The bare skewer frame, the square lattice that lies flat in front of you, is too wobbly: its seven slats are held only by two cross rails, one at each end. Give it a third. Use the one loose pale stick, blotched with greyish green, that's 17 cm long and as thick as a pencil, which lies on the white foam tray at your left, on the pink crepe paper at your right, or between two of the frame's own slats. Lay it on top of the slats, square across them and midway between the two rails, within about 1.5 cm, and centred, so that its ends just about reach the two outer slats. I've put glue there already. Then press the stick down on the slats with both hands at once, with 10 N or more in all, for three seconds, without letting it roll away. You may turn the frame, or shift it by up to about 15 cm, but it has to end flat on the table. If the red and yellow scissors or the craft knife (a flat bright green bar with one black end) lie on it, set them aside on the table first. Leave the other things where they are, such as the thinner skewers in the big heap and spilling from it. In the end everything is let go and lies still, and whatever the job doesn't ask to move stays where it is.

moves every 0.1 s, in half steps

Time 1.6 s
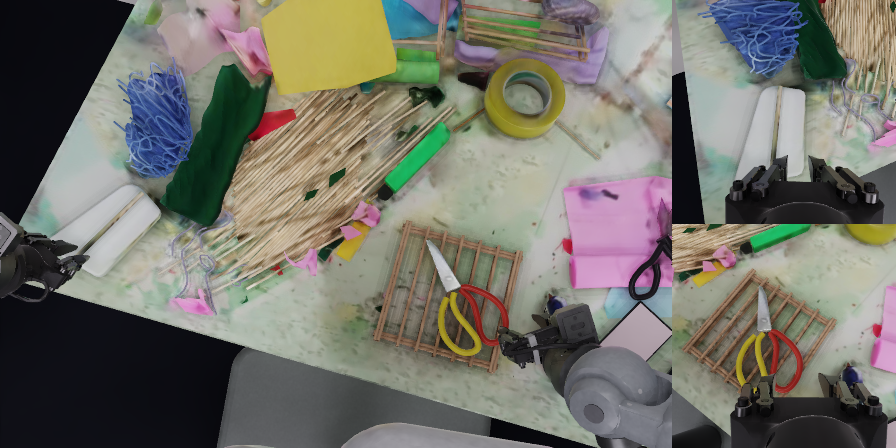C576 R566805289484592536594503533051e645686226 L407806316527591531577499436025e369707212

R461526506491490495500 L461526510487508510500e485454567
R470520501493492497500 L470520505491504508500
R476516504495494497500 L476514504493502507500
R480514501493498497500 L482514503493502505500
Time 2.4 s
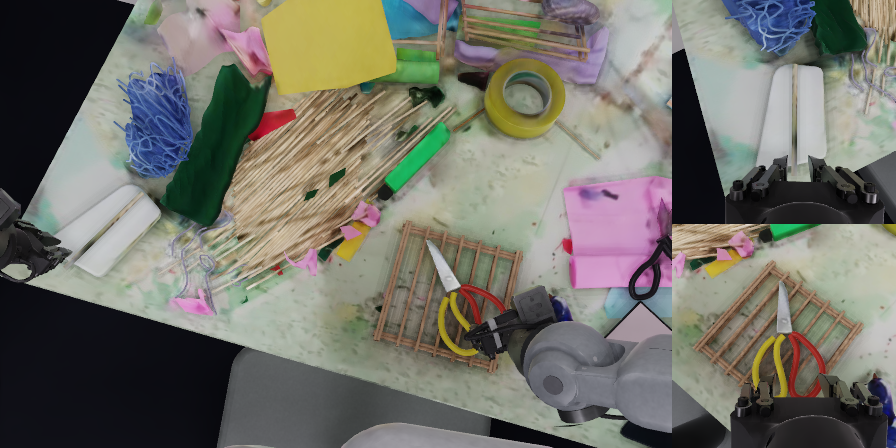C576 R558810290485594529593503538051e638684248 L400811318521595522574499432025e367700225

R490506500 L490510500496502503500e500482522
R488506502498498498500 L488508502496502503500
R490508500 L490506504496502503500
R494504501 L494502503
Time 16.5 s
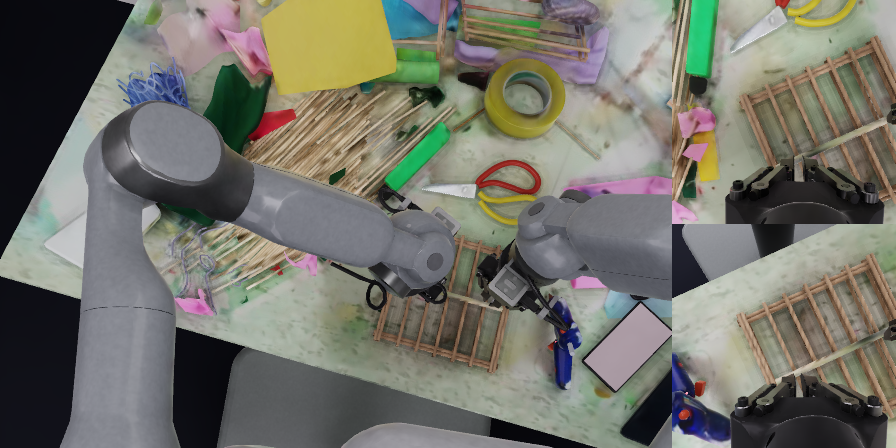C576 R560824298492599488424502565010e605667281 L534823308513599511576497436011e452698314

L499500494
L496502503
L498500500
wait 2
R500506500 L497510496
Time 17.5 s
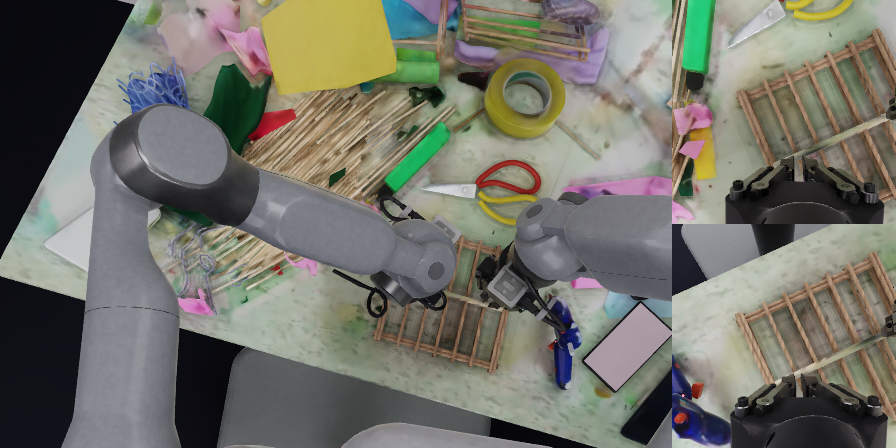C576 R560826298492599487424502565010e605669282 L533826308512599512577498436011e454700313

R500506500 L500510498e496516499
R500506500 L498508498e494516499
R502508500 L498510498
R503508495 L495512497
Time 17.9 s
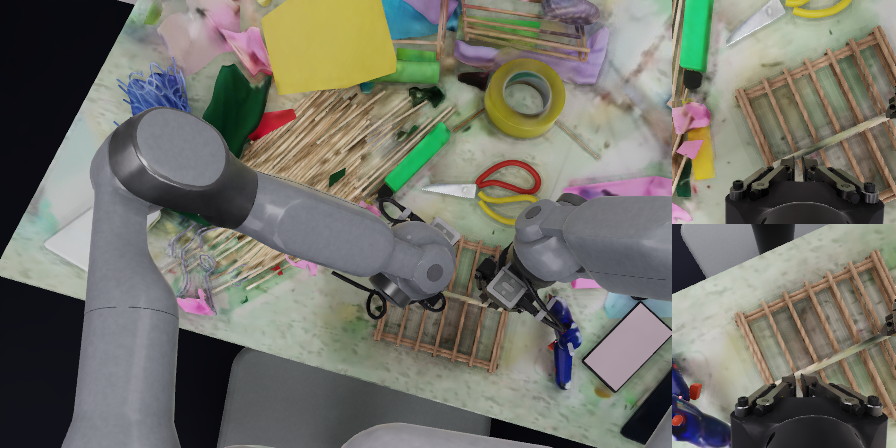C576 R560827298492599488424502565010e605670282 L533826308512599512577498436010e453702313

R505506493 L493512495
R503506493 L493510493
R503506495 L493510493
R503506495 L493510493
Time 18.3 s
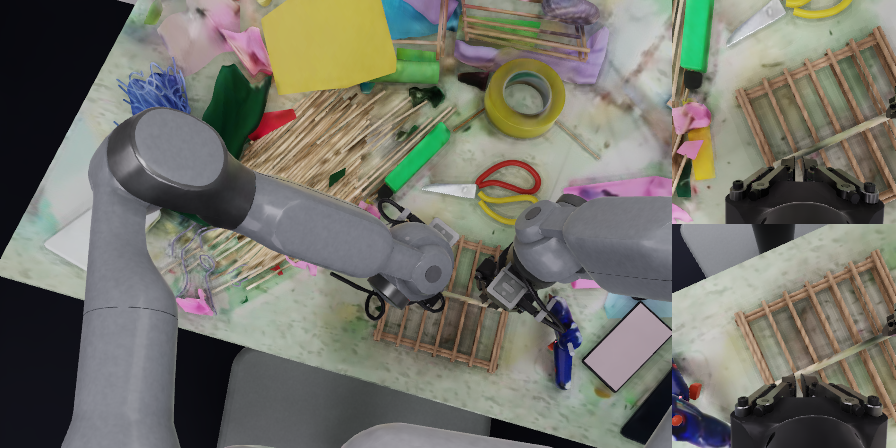C576 R560828298492599488424502565010e605670282 L533827308513598512577498436010e452702313

R503506495 L493510493
R503506495 L493510493
R503506495 L493510493
R503506495 L493510493
R503506495 L493510493
R503506495 L493510493
R503506495 L493510493
R503506495 L493510493
R503506495 L493510493
R503506495 L493510493
R503506495 L493510493
R503506495 L493510493
R503506495 L493510493
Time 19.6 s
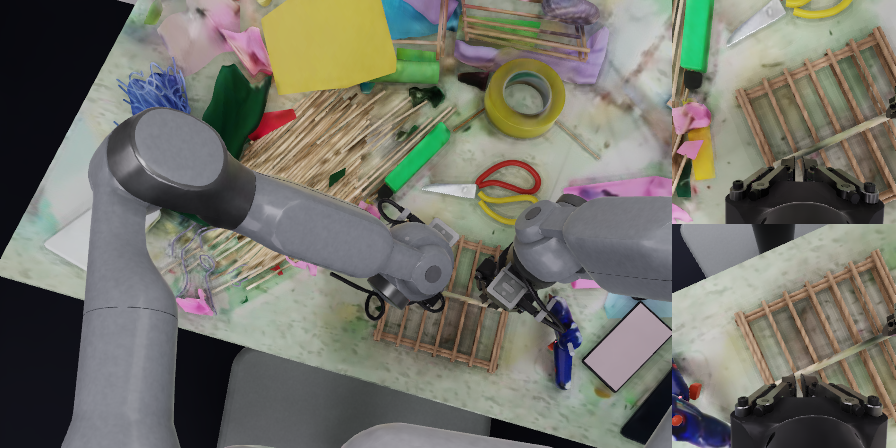C576 R560828298492599488424502565010e605670282 L533826308513598512577498436010e452702313

R503506493 L493510493
R503506493 L493510493
R503506495 L493510493
R503506495 L493510493
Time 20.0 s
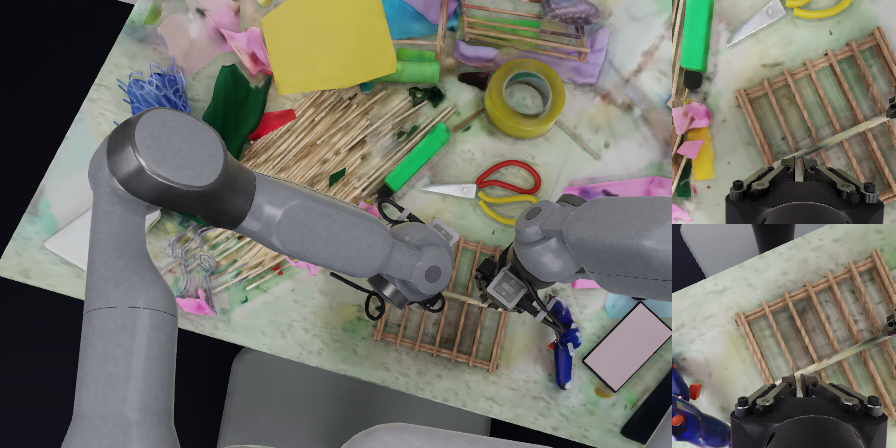C576 R560828298492599488424502565010e605670282 L533827308513598512577498436010e452702313

R503506495 L493510493
R503506495 L493510493
R503506495 L493510493
R503506493 L493510493
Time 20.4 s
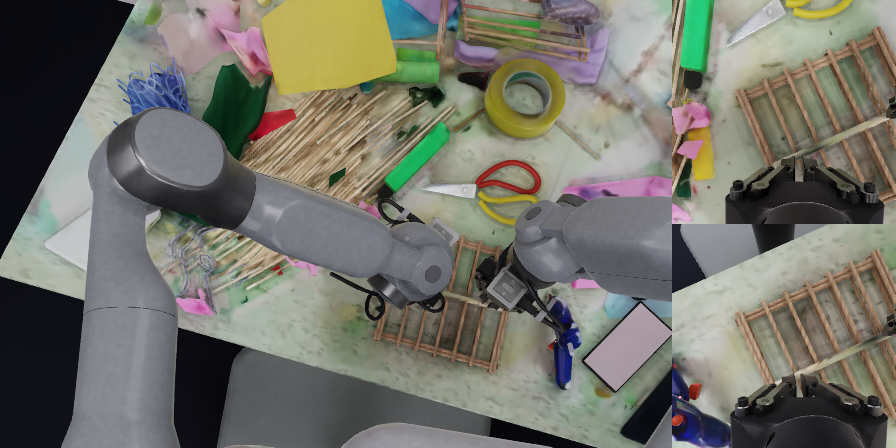C576 R560828298492599488424502565010e605670282 L533827308513598512577498436010e452702313

R503506493 L493510493
R503506495 L493510493
R503506495 L493510493
R503506495 L493510493
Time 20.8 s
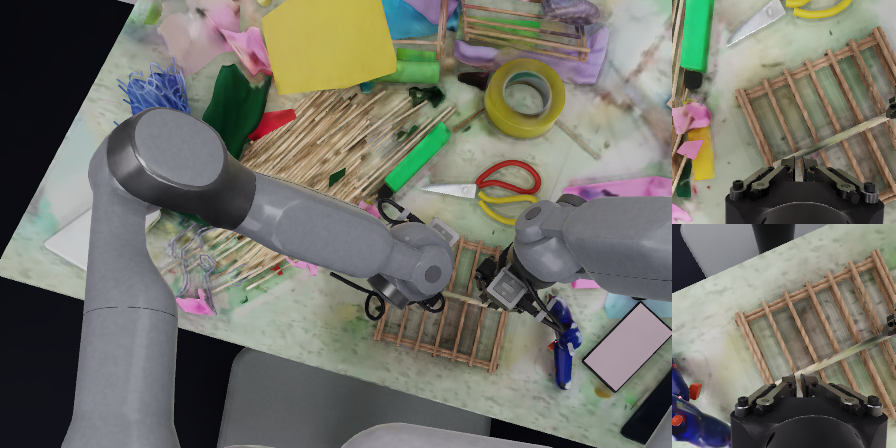C576 R560828298492599488424502565010e605670282 L533827308513598512577498436010e452702313

R503506495 L493510493
R503506493 L493510493
R503506493 L493510493
R503506495 L493510493
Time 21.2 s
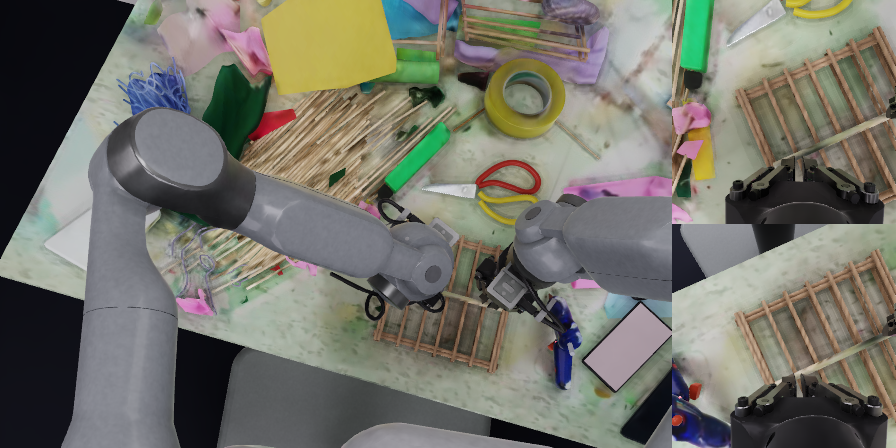C576 R560828298492599488424502565010e605670282 L533827308513598512577498436010e452702313

R503506495 L493510493
R503506495 L493510493
R503506493 L493510493
R503506495 L493510493
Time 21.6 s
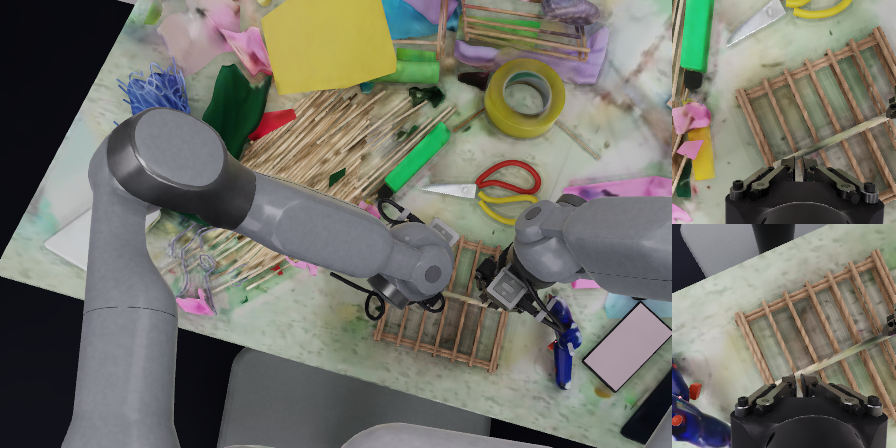C576 R560828298492599488424502565010e605670282 L533827308513598512577498436010e452702313

R503506495 L493510493
R503506493 L493510493
R503506493 L493510493
R503506495 L493510493
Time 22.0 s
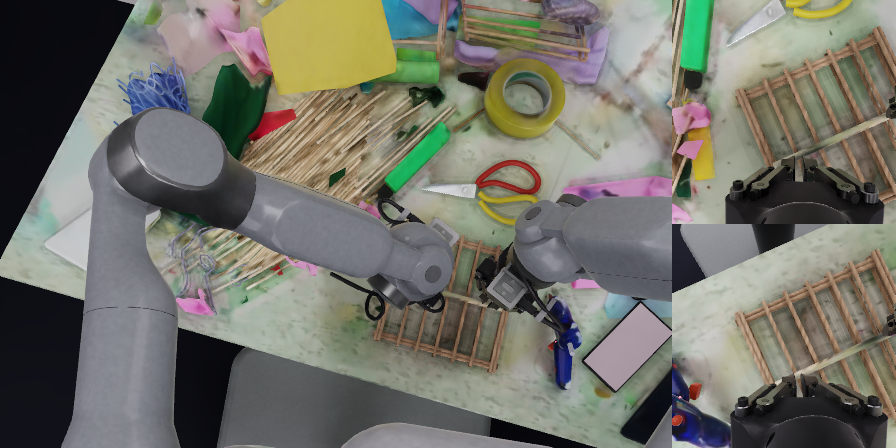C576 R560828298492599488424502565010e605670282 L533827308513598512577498436010e452702313

R503506495 L493510493
R503506495 L493510493
R503506495 L493510493
R503506493 L493510493
R502500498 L495502497
R500494500 L498492498
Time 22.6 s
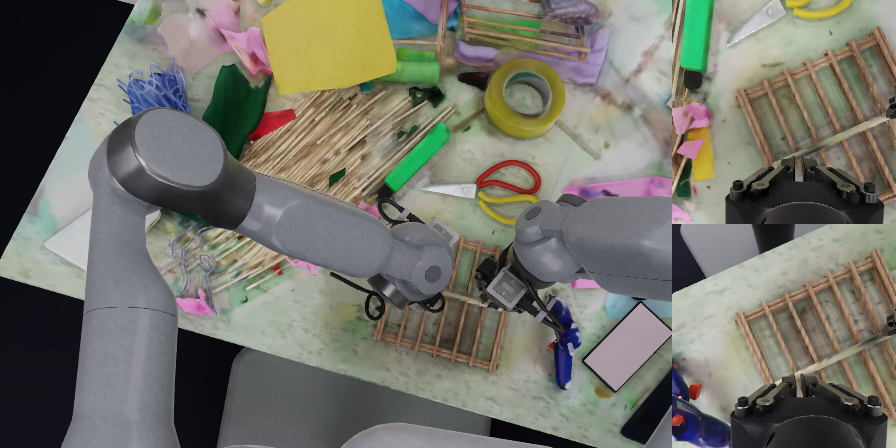C576 R560828298492599488424502565010e605669282 L533826307512598512577498436010e452702313

R502474500 L494470499
R504456499 L492452503
R514436500500502500540 L476434512500502500540
R526422496500502500540 L454426514500502500540
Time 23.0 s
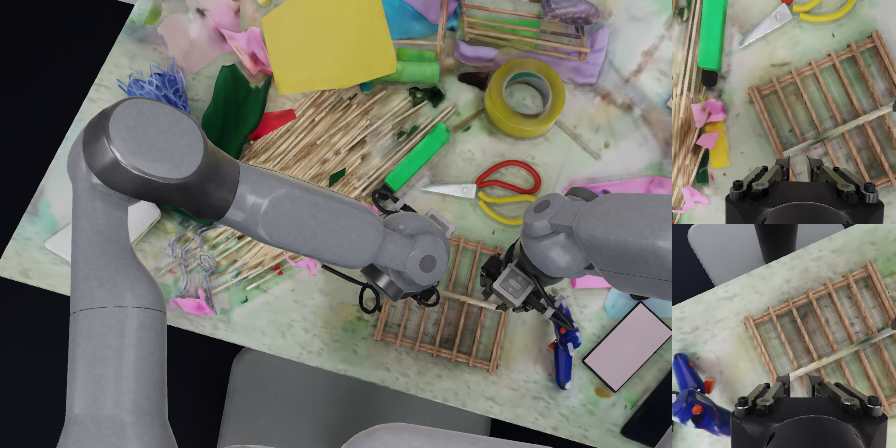C576 R562818297492599487424503565030e607663278 L529817308511599511576498436030e447695313

R528414499502502500540 L448420517502500500540e426448492
R526414498502502500540 L453418512500500500540e431448487
R520428499502500500537 L465430508500500498538
R514442500502500500524e529468453 L473442510502502498525
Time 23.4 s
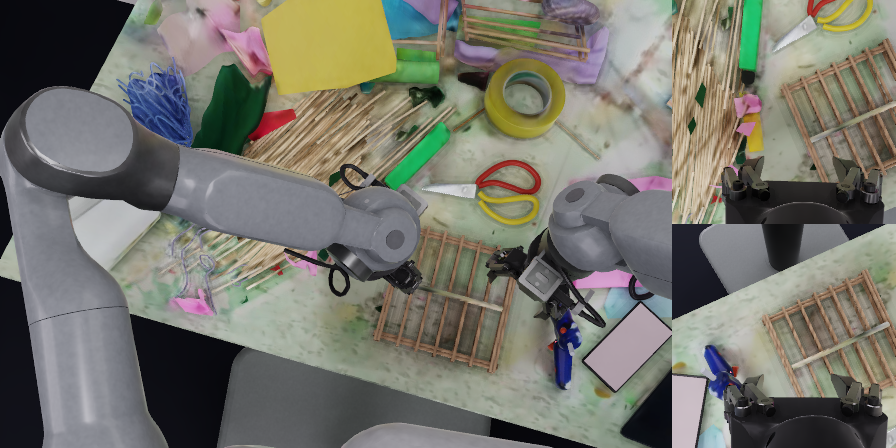C576 R566803296493599487424503565083e611652269 L519802311512599512577498436083e435686311

R508468501500502500510e521488470 L486470502500502500510
R498486502 L498488502
hold
hold
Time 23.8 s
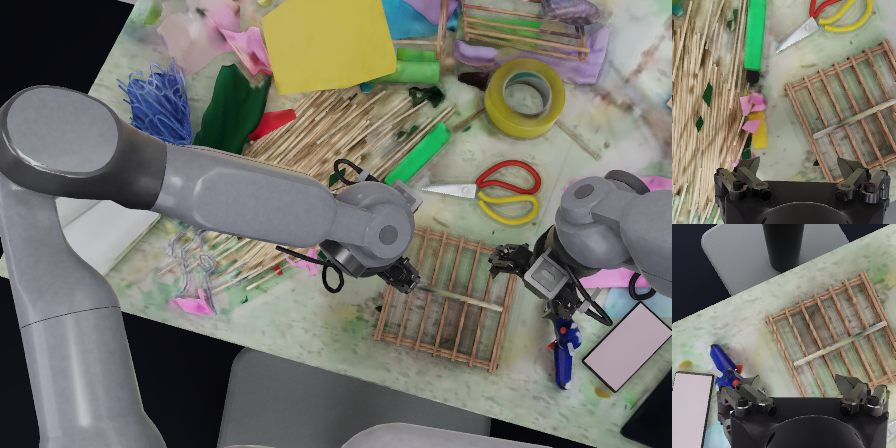C576 R567801296493599487424503565088e613650266 L518800311512599511576498436089e432683310

hold
hold
hold
hold
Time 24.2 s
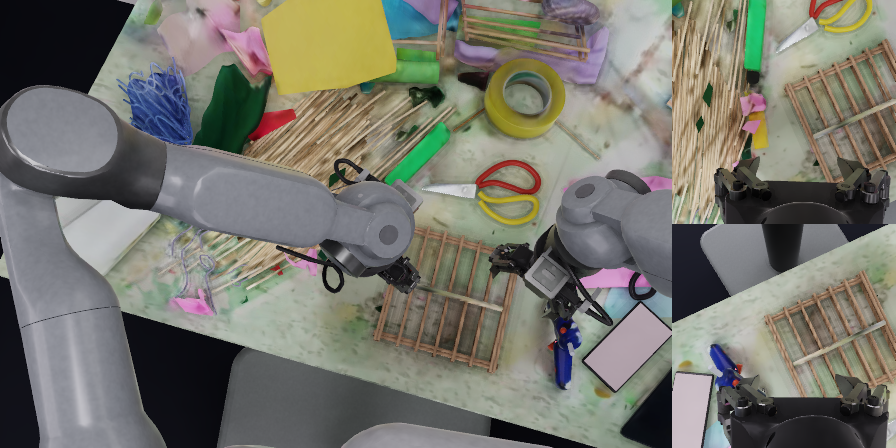C576 R567801296492599487425503566088e613650265 L518800311512599512576499435089e432683310

hold
hold
hold
hold
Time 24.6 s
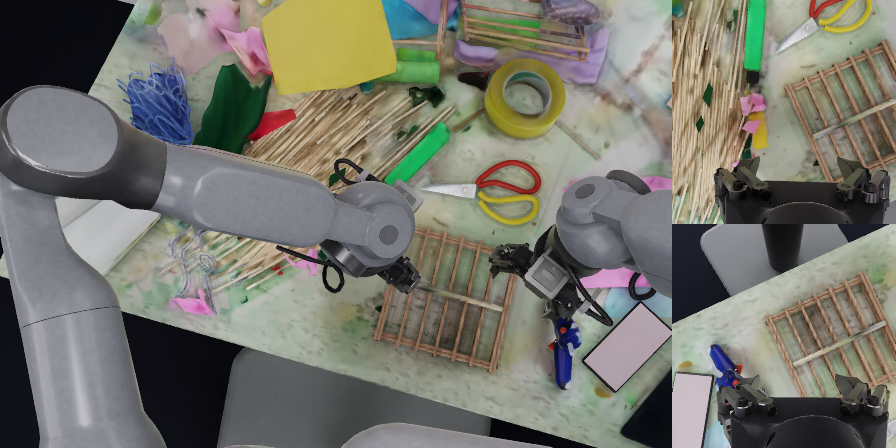C576 R567800296492599487425503566088e613650265 L518800311512599512576499435089e432683310

hold
hold
hold
hold
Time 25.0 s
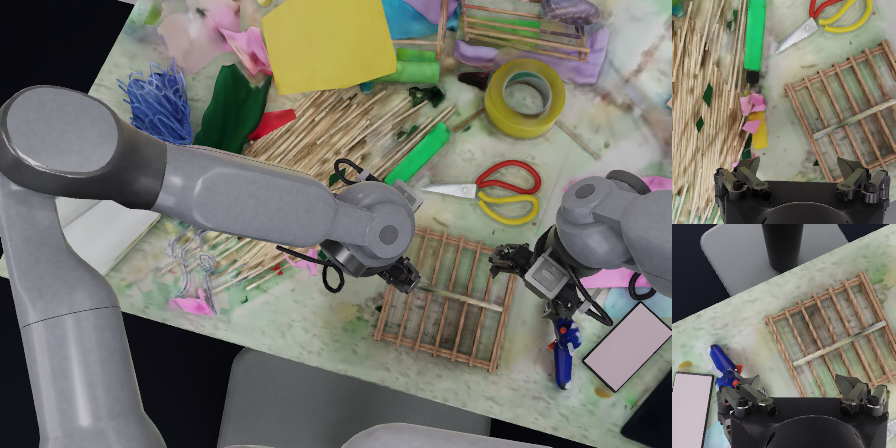C576 R567800296492599487425503566088e613650265 L518800311512599512576499435089e432683310

done
